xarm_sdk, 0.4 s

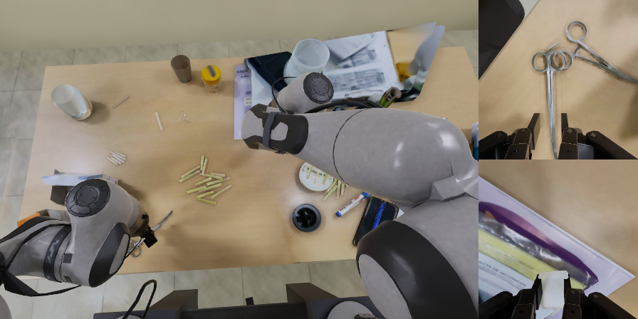R 627 -124 44, 28 19 -94, -57 82 0, 28. L 296 251 57, -8 6 -100, 78 62 -3, 28. Camera 235 -11 839, 31 -2 -95, -6 -100 0
right.set_servo_cartesian([627.1, -124.2, 43.9, -180.0, 19.5, -145.5])
right.set_gripper_position(265)
left.set_servo_cartesian([295.8, 251.0, 57.0, -178.3, -5.5, 128.5])
left.set_gripper_position(267)

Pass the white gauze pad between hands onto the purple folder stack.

right.set_servo_cartesian([632.6, -121.5, 41.0, -179.8, 19.7, -145.5])
right.set_gripper_position(0)
left.set_servo_cartesian([287.8, 257.6, 50.9, -180.0, -6.1, 131.4])
left.set_gripper_position(274)
